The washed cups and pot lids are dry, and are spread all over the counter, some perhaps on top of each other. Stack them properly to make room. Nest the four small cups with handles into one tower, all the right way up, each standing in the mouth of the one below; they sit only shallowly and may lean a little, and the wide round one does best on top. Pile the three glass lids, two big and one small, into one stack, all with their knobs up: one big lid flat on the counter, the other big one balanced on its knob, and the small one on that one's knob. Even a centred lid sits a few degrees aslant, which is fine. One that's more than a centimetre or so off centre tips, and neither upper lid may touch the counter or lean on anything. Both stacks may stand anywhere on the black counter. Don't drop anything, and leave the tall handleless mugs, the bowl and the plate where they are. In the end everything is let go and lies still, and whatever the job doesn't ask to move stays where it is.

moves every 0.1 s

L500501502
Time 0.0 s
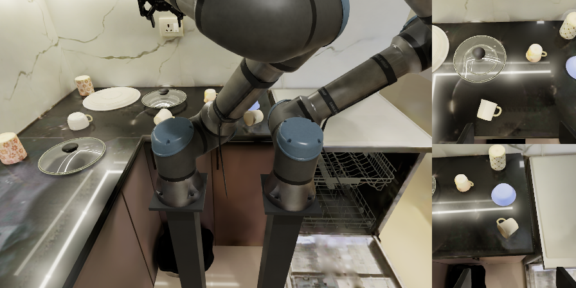C535 R536540455501587550600502494088 L456541484500588547600501498087

L500505506500502501500
L500511513500504501500
L502519521501507502500
L504527530501510503500
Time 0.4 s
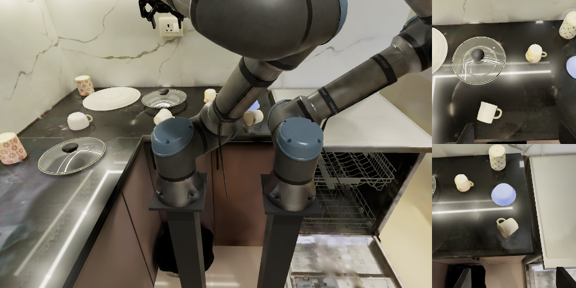C535 R536540455501587550600502494088 L456543487500588547600502495087

L508536538502513504500
L514545545502515505500
L521554550503518506500
L530562553503520507500
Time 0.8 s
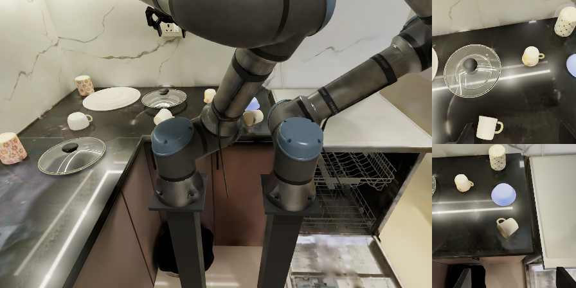C535 R536540455501587550600502494088 L458553497503587549598506483087

L540569554504522507500
L551576551504523507500
L562581546504524507500
L573585539505525507500
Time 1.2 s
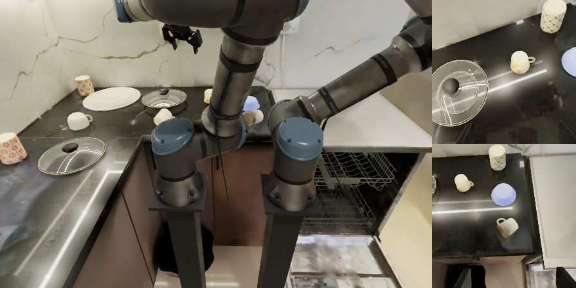C535 R536540455501587550600502494088 L469570510507586550593513465087

L582587530506526507500
L589588519506526507500
L593586506507526507500
L595584494507526507500
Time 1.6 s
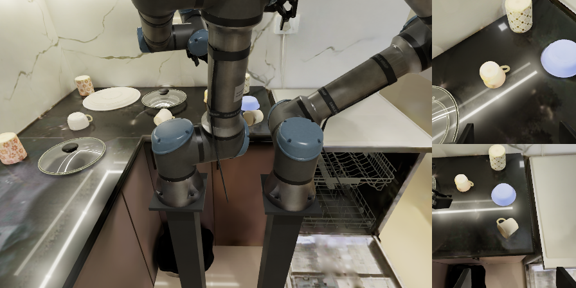C535 R536540455501587550600502494088 L489591516513584553583520447087

L595579482507526506500
L592574472507525506500
L587568463507524505500
L581561457506522505500
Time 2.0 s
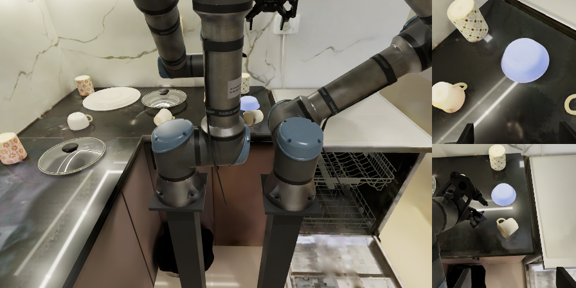C535 R536540455501587550600502494088 L512609511520582554569527433087

L573553453506520504500
L564545452506518503500
L554538454505516503500
L544530458504514502500
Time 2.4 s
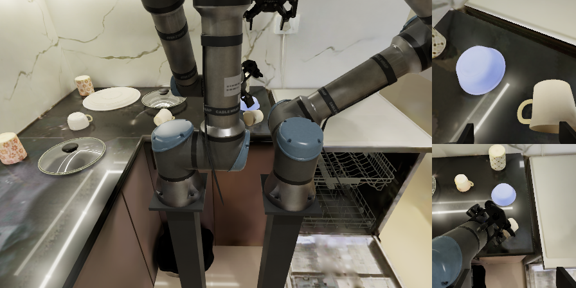C535 R536540455501587550600502494088 L528621501526580554557533424087

L534523464503511502500
L524516473503508501500
L515510482502505501500
L508506490501503500500
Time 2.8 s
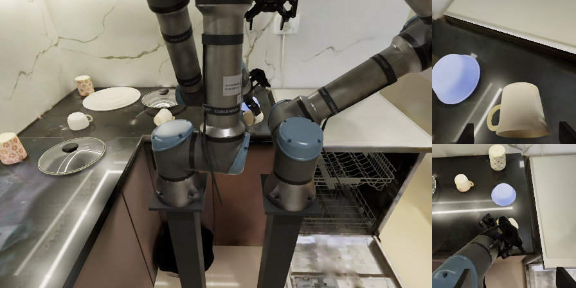C535 R536540455501587550600502494088 L534625494529579554551535421087

L504503495
L502502498
L501501499
hold
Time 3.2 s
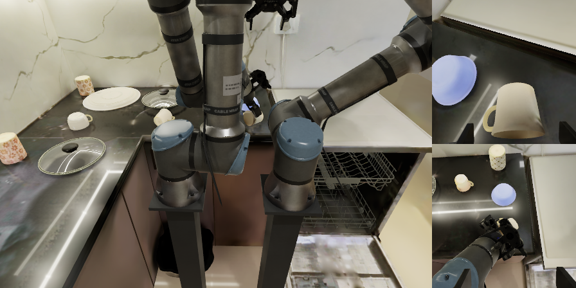C535 R536540455501587550600502494088 L535626493530579554550535421087

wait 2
R501503495496505504500 L500504499
R502505490492510509500 L500507499500500501500
R502506487489515513500 L499510499499499502500
R501507485487519516500 L499512499
R498505485487520519500 L501514503
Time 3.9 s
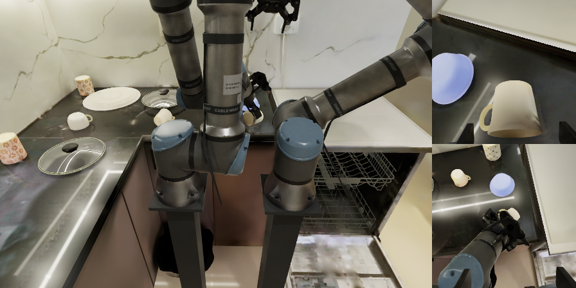C535 R537541452498591542598510483088 L535628492529579553550535421087

R496504487487521520500 L503515506
R496502490490516516500 L503512507
R495500493492515516500 L504512509
R494498495493514516500 L504512509
